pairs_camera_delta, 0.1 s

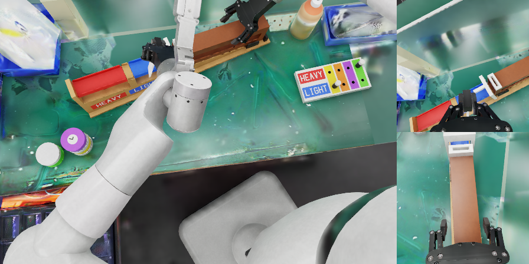R 88 -272 921, -65 44 63, -39 -89 22, 64. L -87 -189 760, -28 -56 78, 93 3 36, 14. Camera 948, 0 -22 -97

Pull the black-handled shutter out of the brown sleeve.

R: position x=-1 y=+6 z=-27 rotation rx=-1.1 ry=-3.6 rz=+4.2 grip=+1 | L: position x=-21 y=+13 z=-10 rotation rx=-4.2 ry=-1.4 rz=+2.9 grip=-14
